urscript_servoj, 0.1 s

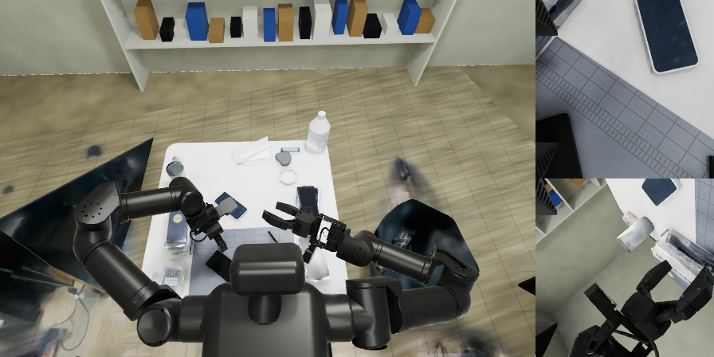R joints -24 -71 53 -134 84 1 0, 390 -3 262, 51 86 -7, -63 42 65, 108. L joints 67 131 57 -118 121 64 36, 364 202 83, 16 9 -98, -80 -57 -18, 108. Camera -138 -15 1227, 56 0 -83, -2 -100 -2
servoj([-0.4231, -1.2370, 0.9265, -2.3413, 1.4575, 0.0249, 0.0067]) # right
rq_move(0) # right
servoj([1.1622, 2.2853, 1.0034, -2.0657, 2.1063, 1.1152, 0.6248]) # left
rq_move(0) # left

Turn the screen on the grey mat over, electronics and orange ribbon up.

servoj([1.1791, 2.4099, 0.9719, -2.1476, 1.8775, 1.1438, 0.4515]) # left
rq_move(1) # left
